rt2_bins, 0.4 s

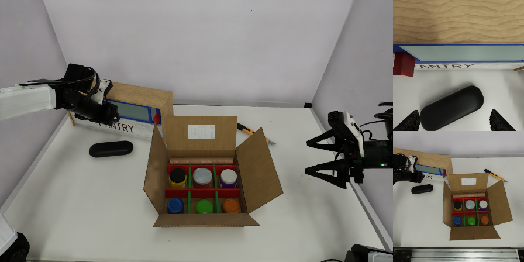R 190 -279 274, 31 85 -42, -94 33 0, 85. L 448 286 162, 60 -16 -78, -25 -97 1, 74. Camera -183 -18 678, 74 0 -67, 2 -100 2

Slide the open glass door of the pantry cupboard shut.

0 128 128 128 128 128 128 24 128 128 127 128 128 128 53
